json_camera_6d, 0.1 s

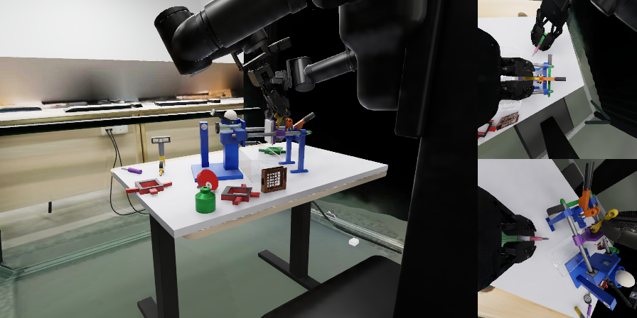R 137 -79 1190, -14 95 -26, -97 -7 24, 12. L 132 -151 1009, 48 81 34, 23 25 -94, 8. Camera 313, 0 -96 -26
{"right": {"position": [0.137, -0.079, 1.190], "rotation": [-0.214, -0.290, -0.933, -0.967, -0.074, 0.245], "gripper": 0.012}, "left": {"position": [0.132, -0.151, 1.009], "rotation": [0.848, -0.527, 0.061, 0.226, 0.255, -0.940], "gripper": 0.008}}

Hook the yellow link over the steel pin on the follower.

{"right": {"position": [0.137, -0.079, 1.190], "rotation": [-0.216, -0.290, -0.932, -0.966, -0.074, 0.246], "gripper": 0.000}, "left": {"position": [0.133, -0.146, 1.010], "rotation": [0.847, -0.528, 0.062, 0.228, 0.254, -0.940], "gripper": 0.000}}
